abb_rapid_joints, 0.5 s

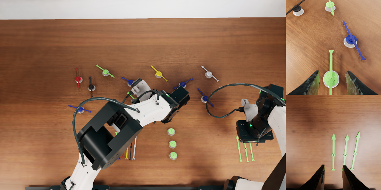R joints -20 84 47 -58 2 -20, 188 -318 66, -10 0 -100, 1 -100 0, 22. L joints -47 123 76 -44 -50 -90, 348 59 47, 56 52 -64, 67 -74 -2, 35. Camera 9 28 897, 38 1 -92, 0 -100 -1
T_ROB_R: MoveAbsJ [-20.0,84.2,46.6,-57.9,1.7,-19.7], vmax, fine, tool0;
T_ROB_R: g_MoveTo 22.5;
T_ROB_L: MoveAbsJ [-47.5,123.3,76.2,-43.9,-50.2,-89.9], vmax, fine, tool0;
T_ROB_L: g_MoveTo 34.9;

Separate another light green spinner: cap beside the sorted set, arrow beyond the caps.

T_ROB_R: g_MoveTo 23.6;
T_ROB_L: MoveAbsJ [-47.5,124.6,74.6,-41.0,-50.3,-89.9], vmax, fine, tool0;
T_ROB_L: g_MoveTo 40.1;
